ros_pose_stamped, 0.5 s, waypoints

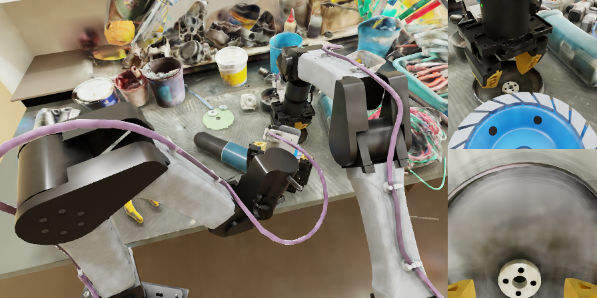R 496 -63 36, 14 4 -99, 32 -95 0, 45. L 323 -44 126, 93 -25 -27, -26 -97 -1, 80. Camera -74 -5 588, 64 16 -75, 16 -98 -7
right_pose: {position: {x: 0.4965, y: -0.0631, z: 0.0356}, orientation: {x: -0.984, y: -0.164, z: -0.073, w: 0.010}}
right_gripper: {position: 0.0454}
left_pose: {position: {x: 0.3230, y: -0.0439, z: 0.1259}, orientation: {x: 0.791, y: -0.108, z: 0.598, w: 0.074}}
left_gripper: {position: 0.0804}

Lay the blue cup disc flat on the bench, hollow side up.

right_pose: {position: {x: 0.4903, y: -0.0651, z: 0.0618}, orientation: {x: -0.985, y: -0.165, z: -0.058, w: 0.009}}
right_gripper: {position: 0.0448}
left_pose: {position: {x: 0.3230, y: -0.0439, z: 0.1259}, orientation: {x: 0.791, y: -0.110, z: 0.598, w: 0.072}}
left_gripper: {position: 0.0395}
